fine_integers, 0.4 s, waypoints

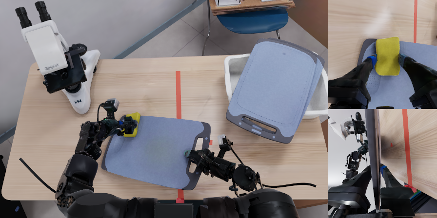R 211 -29 141, 46 78 -41, -16 -39 -91, 7. L 356 182 52, 41 -42 -81, -13 -91 40, 51. Camera -3 1 994, 40 5 -91, -1 -100 -6
21134,-2932,14063,-19633,4711,-3838,706,35591,18197,5188,26336,-447,6143,5117

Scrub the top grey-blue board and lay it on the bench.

21136,-2939,14072,-19626,4717,-3833,0,33367,13107,7182,25950,-1825,6030,1001
